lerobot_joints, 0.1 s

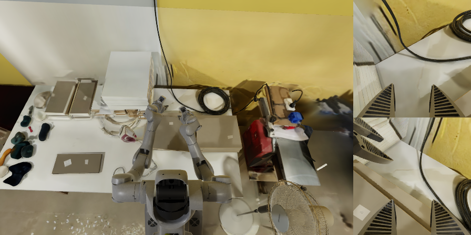R joints -30 3 -23 -108 -68 -79 65, 643 -75 161, 65 17 -74, 47 -85 23, 71. L joints 18 -7 12 -83 49 61 -47, 748 82 144, 67 -20 -72, -50 -83 -24, 71. Camera -145 -12 1454, 50 -1 -86, 0 -100 1
{"right_j1.pos": -30.1, "right_j2.pos": 3.3, "right_j3.pos": -23.1, "right_j4.pos": -107.8, "right_j5.pos": -67.6, "right_j6.pos": -79.3, "right_j7.pos": 64.9, "right_grip.pos": 59, "left_j1.pos": 18.3, "left_j2.pos": -7.4, "left_j3.pos": 12.2, "left_j4.pos": -82.5, "left_j5.pos": 49.4, "left_j6.pos": 61.1, "left_j7.pos": -47.4, "left_grip.pos": 59}

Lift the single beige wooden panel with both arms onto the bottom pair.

{"right_j1.pos": -23.2, "right_j2.pos": 6.9, "right_j3.pos": -19.6, "right_j4.pos": -96.6, "right_j5.pos": -67.3, "right_j6.pos": -76.3, "right_j7.pos": 64.0, "right_grip.pos": 60, "left_j1.pos": 18.3, "left_j2.pos": -7.4, "left_j3.pos": 12.2, "left_j4.pos": -82.5, "left_j5.pos": 49.4, "left_j6.pos": 61.1, "left_j7.pos": -47.4, "left_grip.pos": 60}
